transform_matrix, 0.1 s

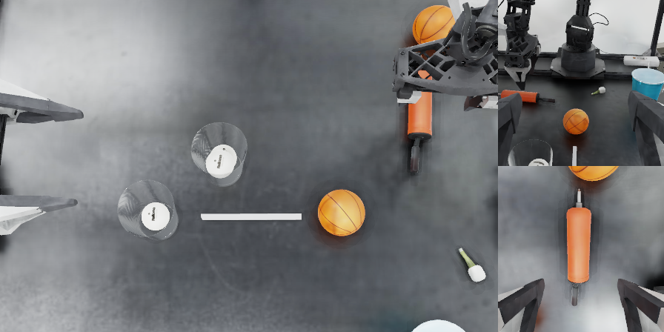R 148 -256 78, -1 -1 -100, -9 -100 1, 81. L 3 173 297, 1 -100 1, -100 -1 3, 80. Camera -153 -6 793, 28 1 -96, 0 -100 -1
right matrix: 0.996 -0.090 -0.006 0.148 -0.090 -0.996 -0.011 -0.256 -0.005 0.011 -1.000 0.078; gripper: 0.081
left matrix: 0.030 -1.000 0.009 0.003 0.015 -0.009 -1.000 0.173 0.999 0.030 0.014 0.297; gripper: 0.080

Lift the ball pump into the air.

right matrix: 0.996 -0.090 -0.004 0.148 -0.090 -0.996 -0.009 -0.256 -0.003 0.009 -1.000 0.077
left matrix: 0.030 -1.000 0.009 0.003 0.015 -0.009 -1.000 0.173 0.999 0.030 0.015 0.297
